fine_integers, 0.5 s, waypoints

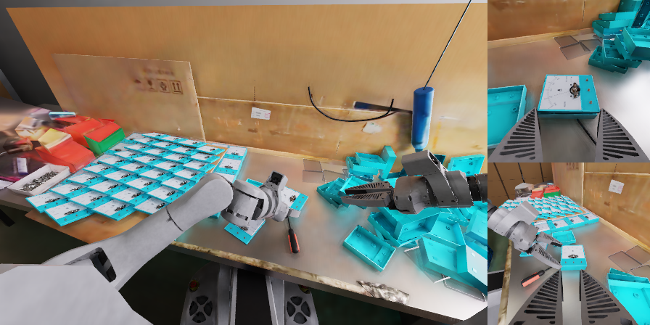R 179 -283 161, 48 65 -58, 80 -60 0, 31. L 248 -115 36, 58 -43 -69, -59 -81 1, 107. Base. Camera -234 26 578, 81 0 -59, 0 -100 0
17862,-28310,16106,-22150,-11132,-11323,3081,24777,-11538,3608,25532,-8197,10815,10748,0,0,0

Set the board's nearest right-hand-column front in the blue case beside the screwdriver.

17854,-28329,16077,-22156,-11129,-11312,3180,24889,-11091,3865,25660,-8126,10781,12000,-4,13,-2
